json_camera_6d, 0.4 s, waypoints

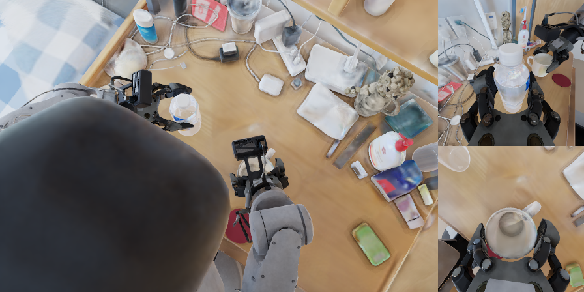R 83 58 978, -11 -37 92, 98 -21 4, 106. L -64 -79 915, 100 -2 10, 4 98 -17, 64. Camera 1056, 0 -17 -99
{"right": {"position": [0.083, 0.058, 0.978], "rotation": [-0.176, -0.908, -0.381, 0.978, -0.205, 0.037], "gripper": 0.106}, "left": {"position": [-0.064, -0.079, 0.915], "rotation": [0.091, -0.173, -0.981, 0.039, 0.985, -0.170], "gripper": 0.064}}

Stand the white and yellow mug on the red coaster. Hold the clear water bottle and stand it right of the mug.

{"right": {"position": [0.067, 0.129, 0.964], "rotation": [-0.241, -0.889, -0.390, 0.959, -0.281, 0.047], "gripper": 0.090}, "left": {"position": [0.003, -0.067, 0.912], "rotation": [0.087, -0.172, -0.981, 0.039, 0.985, -0.169], "gripper": 0.045}}
